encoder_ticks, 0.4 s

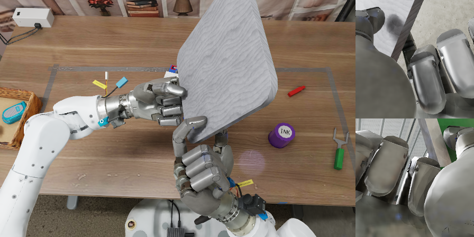R joints -70 -43 -32 -125 152 -40 28, 347 -30 435, 49 -23 84, 22 -90 -37, 7, tips -55 -155 226, -55 -170 227, -30 -138 134, -6 -138 134, 8 -149 123. L joints 42 29 16 -101 -66 43 -49, 417 -1 402, -55 -50 67, 22 -86 -46, 15, tips -60 152 218, -62 178 220, -35 150 122, -17 156 123, 5 158 114. Camera 182 13 778, 44 1 -90, 1 -100 -1
1248,1554,1680,624,3779,1595,2372,7,-55,-155,226,-55,-170,227,-30,-138,134,-6,-138,134,8,-149,123,2528,2384,2230,896,1302,2536,1485,15,-60,152,218,-62,178,220,-35,150,122,-17,156,123,5,158,114

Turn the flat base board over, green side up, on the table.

1247,1554,1680,624,3779,1595,2371,0,-55,-154,226,-55,-170,227,-30,-138,134,-6,-138,134,8,-149,123,2527,2383,2230,896,1302,2536,1485,36,-66,143,221,-66,187,222,-35,150,122,-17,156,123,5,158,114
